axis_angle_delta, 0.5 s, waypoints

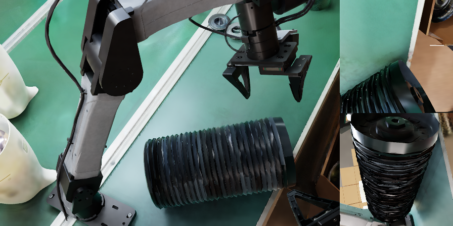R 113 6 106, 53 80 -28, -17 -22 -96, 98. L 316 130 123, -22 -25 -94, 6 -97 24, 98. Camera -114 -41 706, 43 45 -78, 48 -85 -22

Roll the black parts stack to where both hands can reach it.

right position: 1.7 3.9 -1.0; rotation: 0.15 0.09 -0.98 6.9; gripper: 9.8
left position: -1.7 -1.0 -2.2; rotation: 0.27 0.02 -0.96 8.9; gripper: 9.8
